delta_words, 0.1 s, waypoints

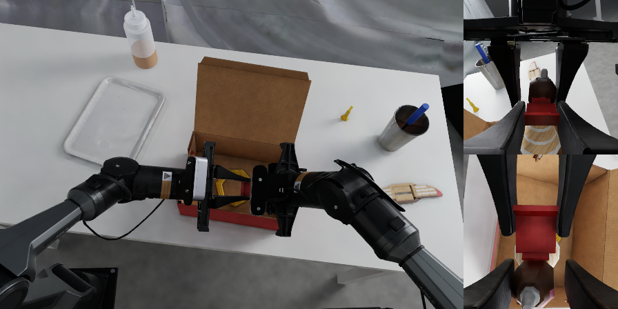R 95 646 223, -38 87 31, 5 -32 95, 40. L 50 630 216, 98 22 2, -6 32 -94, 27. Camera 851, 4 91 41, 100 -5 0

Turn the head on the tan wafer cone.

R up 1 tipaway 0 open 1 L left 1 down 7 away 4 ccw 1 tipleft 1 close 7
